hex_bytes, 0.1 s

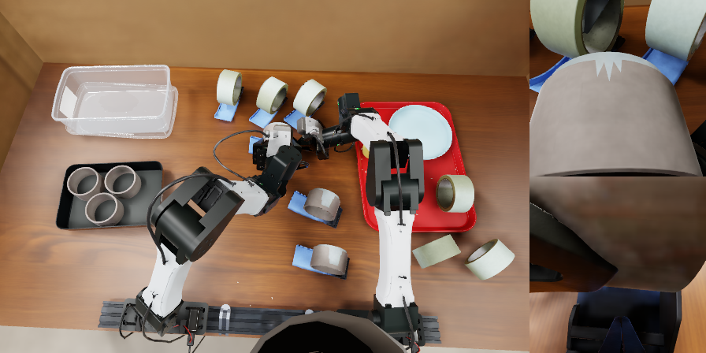R 87 891 473, -86 51 1, 0 -2 100, 0. L 33 840 458, 6 43 90, 100 0 -7, 80. Camera 908, 0 92 39, 100 0 0

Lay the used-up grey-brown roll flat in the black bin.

800800800800800800FFF7DF80076F80080080093C
